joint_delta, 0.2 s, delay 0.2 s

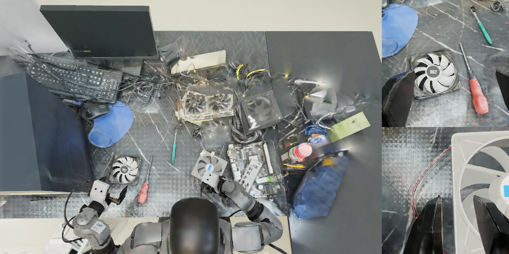R joints -12 -38 33 -40 16 65 23, 187 -51 27, 27 53 -80, 88 -47 -1, 29. L joints 21 40 74 -49 -14 73 -81, 159 284 193, 75 -30 -59, -35 -94 2, 80. Camera 76 27 1081, 32 -1 -95, 1 -100 1

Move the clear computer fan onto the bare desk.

R498503510505492485498471
